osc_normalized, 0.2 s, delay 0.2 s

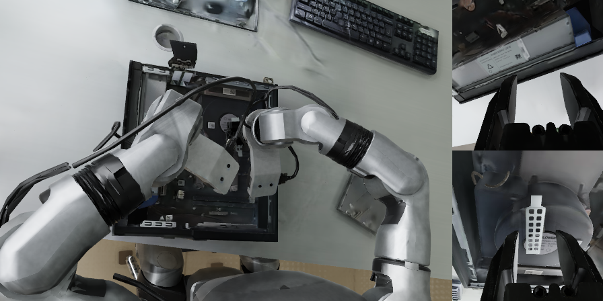R 307 -27 89, 17 2 -98, -7 100 1, 36. L 257 141 166, 0 3 -100, -89 46 1, 43. Camera 152 200 700, 19 -31 -93, -6 -95 30

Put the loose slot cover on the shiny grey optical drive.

[0.000, -0.008, -0.006, 0.000, 0.000, 0.000, 0.68, 0.000, 0.000, 0.000, 0.000, 0.000, 0.000, -0.01]
